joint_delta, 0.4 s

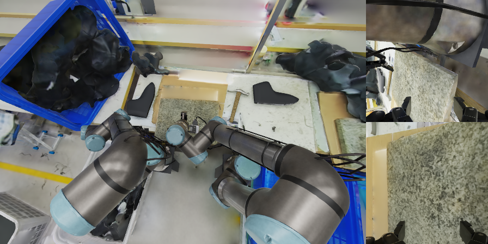R joints 143 -99 143 -153 -113 -41, 212 96 116, 49 0 -87, -87 -1 -49, 83. L joints 144 -102 145 -94 -133 50, 129 322 104, 27 -77 -57, -19 54 -82, 67. Camera -93 -3 981, 33 12 -94, 14 -99 -8

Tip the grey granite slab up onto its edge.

R744681586280299714499 L488584573343484487499
